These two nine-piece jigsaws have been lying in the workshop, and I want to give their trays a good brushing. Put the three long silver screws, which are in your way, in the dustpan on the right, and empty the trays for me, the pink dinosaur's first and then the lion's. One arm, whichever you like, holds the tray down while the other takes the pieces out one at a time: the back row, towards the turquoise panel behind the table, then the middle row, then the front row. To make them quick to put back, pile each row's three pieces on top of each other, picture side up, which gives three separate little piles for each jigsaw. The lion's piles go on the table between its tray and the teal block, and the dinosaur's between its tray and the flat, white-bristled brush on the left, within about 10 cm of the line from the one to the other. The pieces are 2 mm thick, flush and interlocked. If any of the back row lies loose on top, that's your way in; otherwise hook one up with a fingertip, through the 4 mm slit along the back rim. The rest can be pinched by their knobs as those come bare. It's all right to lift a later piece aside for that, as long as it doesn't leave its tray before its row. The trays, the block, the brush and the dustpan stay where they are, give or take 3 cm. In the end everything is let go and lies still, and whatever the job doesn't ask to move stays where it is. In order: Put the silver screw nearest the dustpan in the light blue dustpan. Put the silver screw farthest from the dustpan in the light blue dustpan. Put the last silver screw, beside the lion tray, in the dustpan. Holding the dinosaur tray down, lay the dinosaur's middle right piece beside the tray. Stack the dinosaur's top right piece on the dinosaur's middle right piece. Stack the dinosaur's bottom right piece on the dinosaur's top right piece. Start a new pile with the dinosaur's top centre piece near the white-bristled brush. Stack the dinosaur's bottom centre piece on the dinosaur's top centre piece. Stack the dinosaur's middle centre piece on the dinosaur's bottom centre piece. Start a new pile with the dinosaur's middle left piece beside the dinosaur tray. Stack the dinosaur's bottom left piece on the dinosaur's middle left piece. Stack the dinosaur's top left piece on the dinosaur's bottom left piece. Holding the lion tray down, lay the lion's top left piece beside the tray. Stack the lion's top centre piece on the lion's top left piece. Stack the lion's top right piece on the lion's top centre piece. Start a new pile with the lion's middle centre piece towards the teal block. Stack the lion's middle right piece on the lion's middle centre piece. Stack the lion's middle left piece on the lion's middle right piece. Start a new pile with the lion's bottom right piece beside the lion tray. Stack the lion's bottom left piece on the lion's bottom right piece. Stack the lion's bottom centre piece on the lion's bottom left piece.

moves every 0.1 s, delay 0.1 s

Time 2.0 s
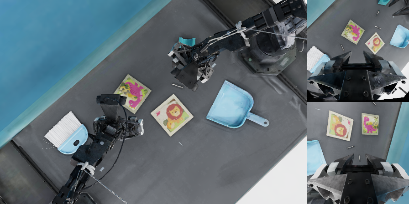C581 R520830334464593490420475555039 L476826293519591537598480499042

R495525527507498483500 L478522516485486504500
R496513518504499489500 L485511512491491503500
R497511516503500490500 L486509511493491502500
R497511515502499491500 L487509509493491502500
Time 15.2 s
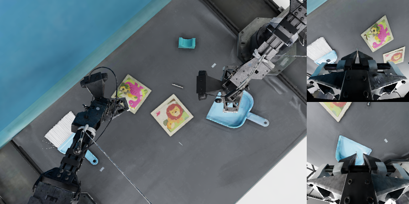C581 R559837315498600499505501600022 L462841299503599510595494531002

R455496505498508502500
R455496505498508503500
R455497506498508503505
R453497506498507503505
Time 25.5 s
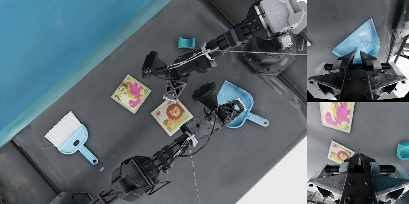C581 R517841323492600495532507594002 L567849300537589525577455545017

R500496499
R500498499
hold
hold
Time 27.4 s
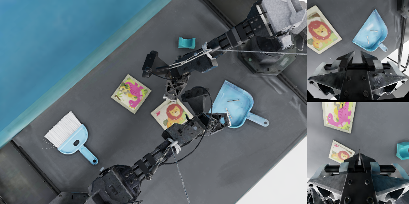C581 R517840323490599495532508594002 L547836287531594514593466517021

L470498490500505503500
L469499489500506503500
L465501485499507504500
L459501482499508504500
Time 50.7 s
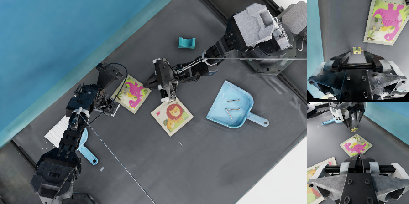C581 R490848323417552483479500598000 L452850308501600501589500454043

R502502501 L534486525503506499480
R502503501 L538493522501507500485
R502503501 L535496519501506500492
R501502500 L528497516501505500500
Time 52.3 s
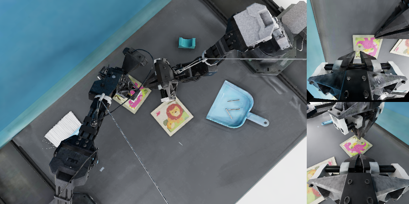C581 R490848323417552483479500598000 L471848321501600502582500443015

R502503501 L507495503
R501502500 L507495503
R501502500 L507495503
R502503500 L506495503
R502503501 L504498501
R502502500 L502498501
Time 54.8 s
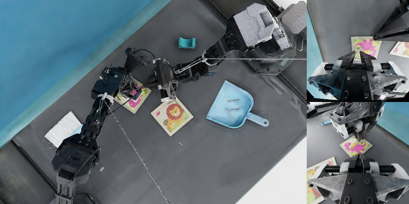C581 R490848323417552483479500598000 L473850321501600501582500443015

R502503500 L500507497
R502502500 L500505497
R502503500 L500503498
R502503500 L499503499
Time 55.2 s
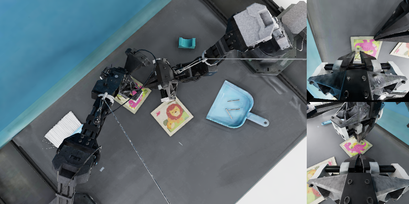C581 R490848323417552483479500598000 L473851321501600500582499443015

R501502500 L499504498
R501502501 L500503498
R502503501 L500504498
R502503500 L500503498
R502503501 L500503498
R501502500 L501502499
R501502500 L501502498
R502503500 L500503498
R502503500 L500502499
R502503500 L500502499
R502503500 L500502499
R501502501 L500502499
R501502500 L500502498
R502503500 L500503498
R502503500 L500503498499500500485
R501502500 L500502499499500500485
L500502499500500500494
R502503500 L499502499500500500495
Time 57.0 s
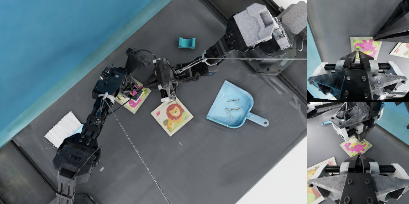C581 R490848323417552483479500598000 L473851321501600500582499442006

R502503500 L499502499499500500495
R502503500 L500500499500500499495
R502503500 L501498499
R501502500 L501496500
R502503500 L501495500501500498495
R502502501 L502492501
R501502500 L502489502
R502503500 L501486503503500498495
R501502500 L502482504504500498495
R502502500 L501482505504500498495
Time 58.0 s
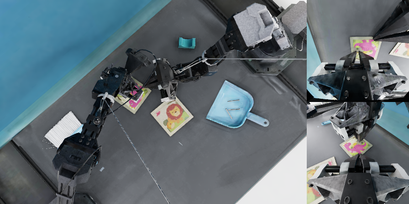C581 R490848323417552483479500598000 L473851321501600500582499443006

R502503500 L501484504503500499495
R502503501 L501485503503500499495
R502503500 L501485503503500498495
R501502500 L501485504503501499495
R502503500 L501485503503501499495
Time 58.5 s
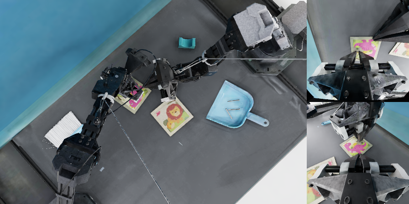C581 R490848323417552483479500598000 L473849321502600501582499443006

R501502500 L500489503
R502503500 L500493502
R502503500 L499497501
R502503500
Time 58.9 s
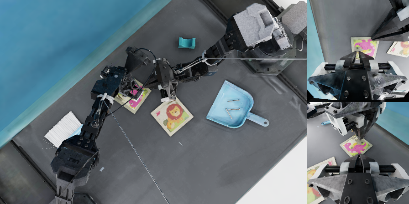C581 R490848323417552483479500598000 L474847322503600503582499443006

R501502500
R502503500
R502503500
R502502501
R502502500
R501502500
R502503500
R501502500
R502502500
R501502501
R502503500
R502503500
R502503500
R501502500
R502503500
R502503500
R502503500 L487500495
R501502500 L474500489
R502503500 L465499486500499500495
R501502500 L457498487500497501495
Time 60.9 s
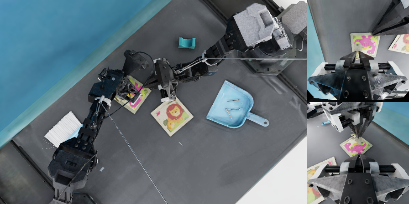C581 R490848323417552483479500598000 L468846318502600502580499441006

R501502500 L460499487
R502503500 L468506488499498501495
R501502500 L476514488
R502503500 L485516492
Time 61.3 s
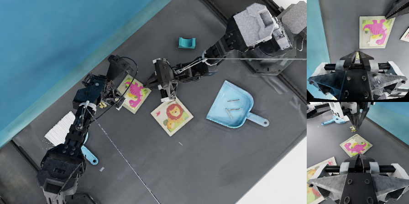C581 R490848323417552483479500598000 L457847313501600502581500442006

R502503500 L491513496498499500495
R502503500 L495509498
R501502500 L496509497
R501502500 L496509498498499501514
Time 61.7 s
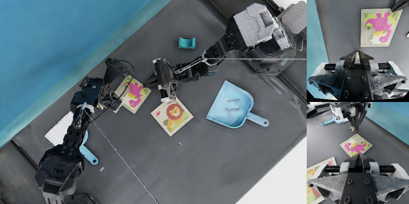C581 R490848323417552483479500598000 L456849312501600502581500442006

R502503500 L496508499498499501511
R501502500 L496508498498498500507
R502503500 L496508499
R501502500 L497508499
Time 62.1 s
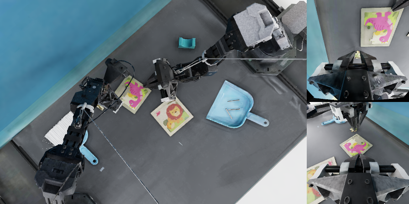C581 R490848323417552483479500598000 L456849312501600501581500441016

R502503500 L497507499
R502503500 L497498501500499500500
R502503500 L499489504503500499500
R501502500 L512487510
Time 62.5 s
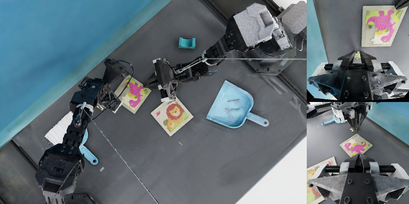C581 R490848323417552483479500598000 L455850312501600500582500442016

R501502500 L523484516
R501502500 L533487520
R502502501 L536494518
R502503500 L534497515
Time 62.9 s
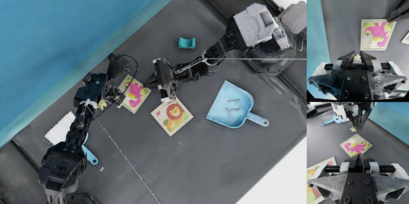C581 R490848323417552483479500598000 L462847317501600502582500443016

R502503500 L528498513
R502503500 L519498509
R501502500 L515498508
R501502500 L515497508
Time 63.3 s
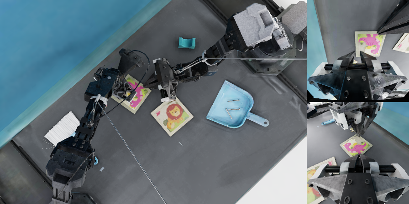C581 R490848323417552483479500598000 L468847321501600502582500442016

R501502500 L514497507
R502503500 L515497506
R501502500 L514497506
R501502500 L513497506
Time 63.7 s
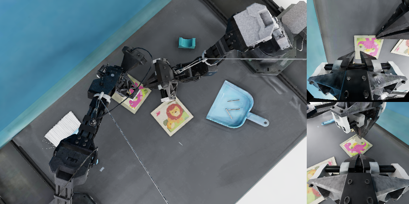C581 R490848323417552483479500598000 L471847323501600502582500443016

R501502500 L514497505
R502503500 L512497505
R501502500 L510496503
R501502500 L508496503
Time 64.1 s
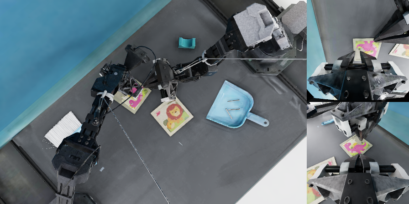C581 R490848323417552483479500598000 L473848324501600502582500443016

R502502500 L507496502
R502503500 L507496501
R501502500 L507496501
R502502501 L506497501
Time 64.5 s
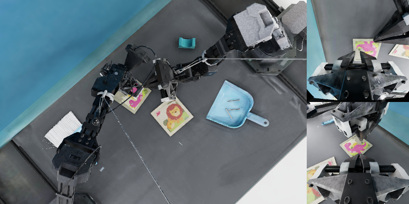C581 R490848323417552483479500598000 L473848324502600502582500443016

R502502501 L505497502
R501502500 L503497501
R502503500 L501499501
R501502500
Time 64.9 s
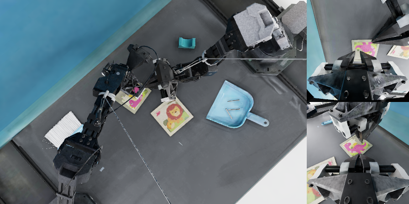C581 R490848323417552483479500598000 L475847324502600503582500442016

R501502499
R501502500
R501502500
R502503500
R501502500
R502503500
R501502500
R501502500 L500504499499499500500
R501502501 L499507498
R501502500 L499508498499500501500
R502503500 L499509498498500501500
R501502500 L499510496
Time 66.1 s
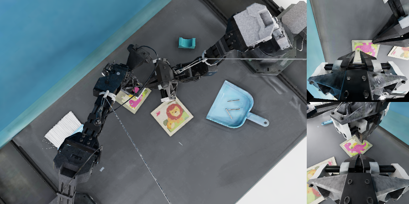C581 R490848323417552483479500598000 L474849324501600502582500443016

R502503500 L499510497498500501500
R501502500 L499508497
R501502500 L499507497
R502503500 L499504498
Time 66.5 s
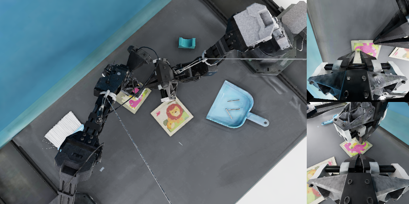C581 R490848323417552483479500598000 L474851324501600501582500443016

R502503500 L498504497
R501502500 L499504497
R501502500 L499503498
R502503500 L499503497
R501502500 L499503497
R502503500 L499502498
R502503500 L500503498
R502503500 L499503498
L499503498
L500503498
R501502500 L500503498
R501502500 L499502498
R501502500 L500503498498500500484
R502503500 L500503498498500500484
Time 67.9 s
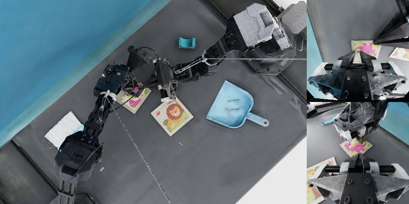C581 R490848323417552483479500598000 L475851323501600501582500443007

R502503500 L499503498499500500494
L499502499499500500495
R502503500 L499503499499500500495
R501502500 L499502499499500500495
R501502500 L500500499
R502503500 L500499499499500499495
R501502500 L502496500
R501502500 L502494500501500499495
R501502500 L502492502
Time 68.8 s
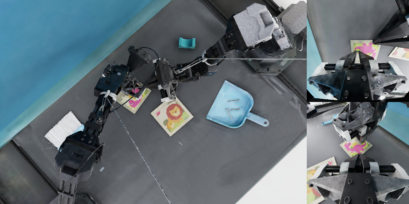C581 R490848323417552483479500598000 L475851323501600500582499443006

R502503500 L503489503
R502502500 L503486504503500498495
R501502500 L503483505504501498495
R501502500 L503483505504500498495
R501502500 L503483504503500498495
R501502500 L503484504503500498495
R501502500 L503483504503500498495
R502502499 L503485504503500499495
R502502501 L503484505503500499495
R502503500 L502487504503500499495
R501502499 L502492503
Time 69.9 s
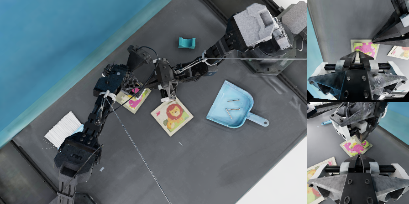C581 R490848323417552483479500598000 L475848323502600501582499443006

R502503500 L502494503
R501502500 L500498501
R502503500
R501502500
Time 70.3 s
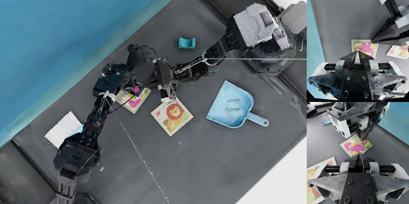C581 R490848323417552483479500598000 L475847324502600503582500443006

R502503500
R501502500
R502503500
R502503500 L491500491499494500495
R501502500 L481499483499488500495
R502503500 L472499478499482500495
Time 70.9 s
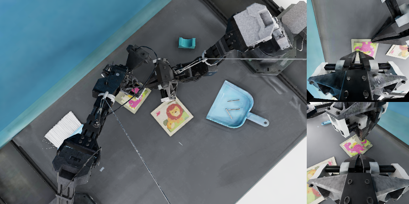C581 R490848323417552483479500598000 L474846321502600503585499447006

R502503501 L466500476499479500495
R502503500 L463501474499478500495
R502503500 L463501474499478501495
R502502499 L464502474498479501495
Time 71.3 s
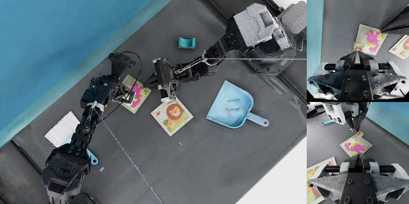C581 R490848323417552483479500598000 L463845313502600503596499471006

R501502500 L465502473498479501495
R502503500 L470511476498480500495
R501502500 L475518480498480500495
R502503500 L486520486497488501495
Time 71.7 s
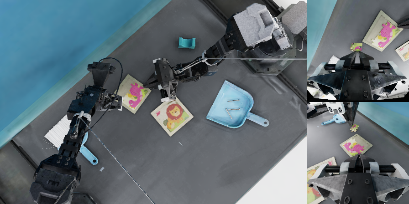C581 R490848323417552483479500598000 L454846305501600503600499495006

R501502500 L492517490496494501495
R501502500 L495513493496498501495
R502503500 L495514493496499501495
R502503500 L496513494496498501514
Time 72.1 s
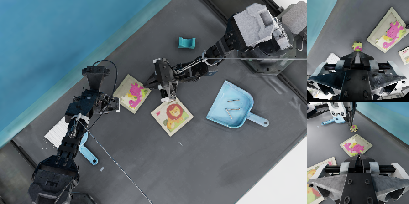C581 R490848323417552483479500598000 L453847304501600503600499498006

R502503500 L496512495497498501510
R501502500 L495512495497499501507
R501502500 L495512494496499501500
R502503500 L496512494496499501500
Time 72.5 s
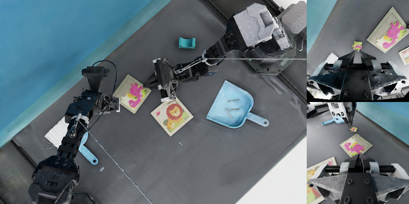C581 R490848323417552483479500598000 L453848303501600502600499499015

R502503500 L496510495497499501500
R502503500 L497499500500499500500
R502503500 L499489504503499499500
R502503500 L505488508503492499500
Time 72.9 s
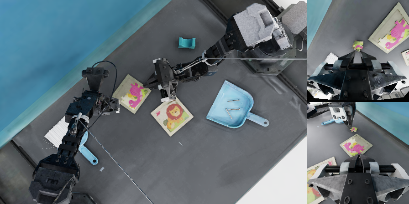C581 R490848323417552483479500598000 L452849303501600500600499500015

R502503500 L511488511503485499500
R502502500 L517490513502481499500
R501502500 L521492515502480499500
L522495513501481499500
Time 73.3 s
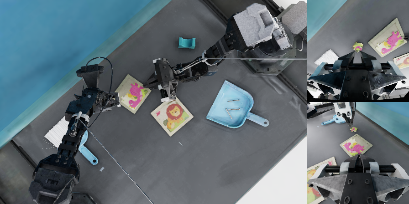C581 R490848323417552483479500598000 L454847306501600502597499524015

R502502500 L522496513501481499500
R502503500 L521497513501481499500
R502502501 L521497513501481499500
R502503500 L522498513501481499500
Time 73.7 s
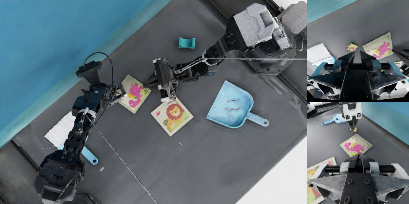C581 R490848323417552483479500598000 L460847309501600502587498549015

R502503500 L521498513501481499500
R501502500 L521498512501482499500
R502503500 L519497511501485499500
R501502500 L517497509501488499500
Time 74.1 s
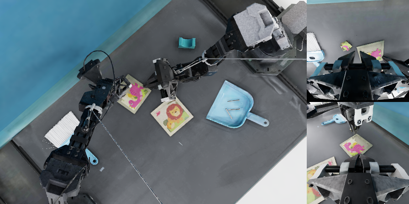C581 R490848323417552483479500598000 L465847313501600502572498569015

R502503500 L512497506501493499500
R501502500 L511497506501495499500
R502503500 L512497506501494499500
R501502500 L513497507501492500500
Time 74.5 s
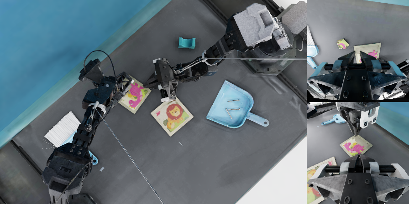C581 R490848323417552483479500598000 L467848314502600502565497576015

R501502500 L514496507501492500500
R502503500 L512497506501494500500
R502503500 L510497504
R502503500 L507497503
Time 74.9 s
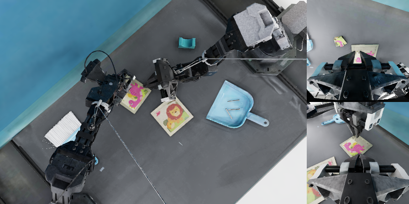C581 R490848323417552483479500598000 L469848315501600502557498582015

R502503500 L506496503
R501502500 L506496503
R502503500 L506496503
R502503500 L505496502
R502503500 L504496502
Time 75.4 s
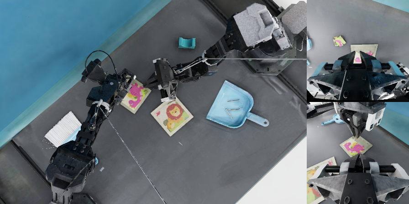C581 R490848323417552483479500598000 L470847316501600503557497582015

R502502500 L503497502
R502502500 L501499501
R502503500
R501502500
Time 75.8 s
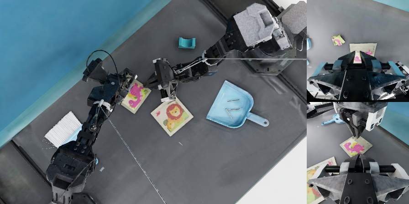C581 R490848323417552483479500598000 L471847316501600503558497582015

R501502500
R502503500
R501503501
R502503500
R502503500 L499504498499501500500
R502503500 L497507497498501501500
R502502500 L498508496497501501500
R501502500 L497510495497501502500
L498509497
R502503500 L499509497498501501500
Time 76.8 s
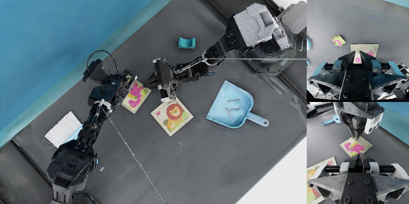C581 R490848323417552483479500598000 L470849315500600501558499581015

R502503500 L499509497
L499506498
R502503500 L499504497
R501502500 L500503499
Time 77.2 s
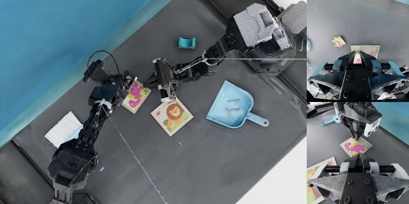C581 R490848323417552483479500598000 L470851315500600500558500581015

R502503500 L500503498
R501502500 L500502498
R501502500 L500503498
R502503500 L500503498
R502503500 L500502498
R502503500 L500502498
R501502500 L500503498
R502503500 L500502498
R502503500 L499502498
R502503500 L499502499
R501502500 L500502499
R501502500 L499502498
R502503500 L500502499
R502503500 L500502498
R501502500 L499502499
R502502500 L500502498
R502503500 L500502498
R502503500 L499503498
R502503501 L499502499
R501502500 L500503498
R501502500 L500502499
R501502500 L500502498499500500485
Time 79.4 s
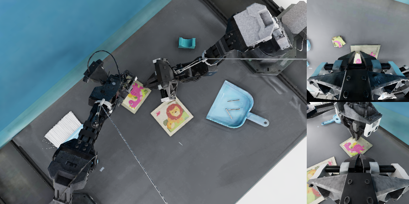C581 R490848323417552483479500598000 L470851315500600500559500581015

R501502500 L500502499499500500485
R502503500 L500502497498500500494
R502503501 L499502498499499500495
L499502498499499500495
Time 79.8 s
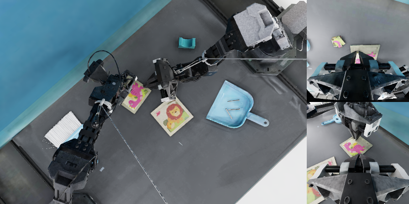C581 R490848323417552483479500598000 L470851315500600500559500581006

R502503500 L498501498
R502503500 L498499498
R502503500 L498497499
R501502500 L500494500500499500495
R502503500 L500492500
R502503500 L499490501501499500495
R502503500 L500486502502499499495
R502503500 L500483503503499499495
R502502500 L500484503
R501502501 L500484503
R502503500 L500485503
R501502500 L500486503
R501502501 L500486503
R502503501 L500486503
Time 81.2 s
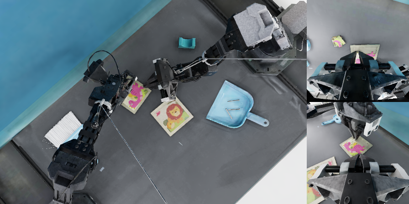C581 R490848323417552483479500598000 L470849315500600500559500581006

R502503500 L500489503
R501502500 L500494503
R502503500 L500497502
R501503501
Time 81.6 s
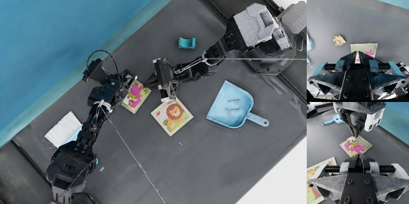C581 R490848323417552483479500598000 L470847315500600502559498581006

R501502500
R501502500
R502503500
R502503500 L490499491
R502503500 L480499482
L472499476
R502503500 L466500475
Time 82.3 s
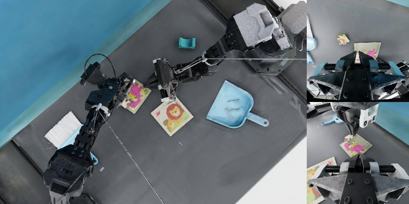C581 R490848323417552483479500598000 L466846310500600502559498581006

R502503500 L466501474
R501502500 L466501474
R502503500 L466503472498501500495
R502502500 L468504474
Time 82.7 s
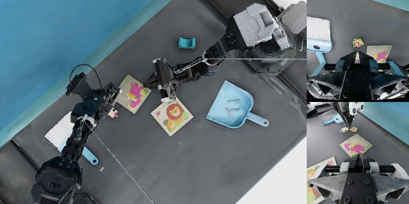C581 R490848323417552483479500598000 L455845301500600503559498581006

R502503500 L475511476
R502503500 L481518478
R501502500 L489518485
R502503500 L494516491497500500495
